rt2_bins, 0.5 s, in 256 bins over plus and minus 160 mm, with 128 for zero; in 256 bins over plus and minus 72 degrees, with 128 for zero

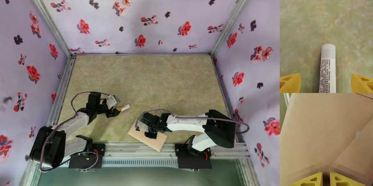R 99 -43 19, 5 32 -95, 99 -17 -1, 5. L 245 137 73, 41 -69 -60, -86 -51 -1, 50. Camera -160 -8 937, 50 1 -86, 0 -100 -1

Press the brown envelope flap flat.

0 135 120 167 148 123 129 132 128 128 128 128 128 128 117
